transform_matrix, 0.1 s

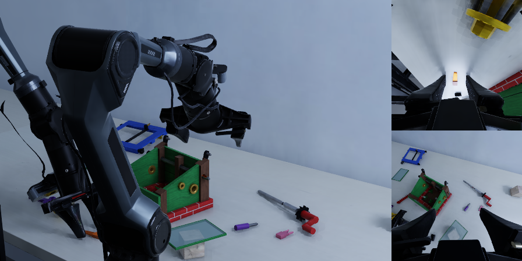R 298 -210 207, 62 25 -74, 39 -92 1, 99. L 152 -16 16, 2 -42 -91, 100 5 0, 47. Camera -577 -894 577, 73 61 -31, 64 -77 0
right matrix: 0.683 0.386 0.620 0.298 0.290 -0.922 0.255 -0.210 0.671 0.006 -0.742 0.207; gripper: 0.099
left matrix: -0.046 0.999 0.020 0.152 0.905 0.050 -0.423 -0.016 -0.424 -0.002 -0.906 0.016; gripper: 0.047

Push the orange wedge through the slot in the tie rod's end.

right matrix: 0.682 0.387 0.620 0.298 0.292 -0.922 0.254 -0.210 0.670 0.008 -0.742 0.207
left matrix: -0.046 0.999 0.022 0.151 0.910 0.051 -0.412 -0.016 -0.413 0.001 -0.911 0.014; gripper: 0.003
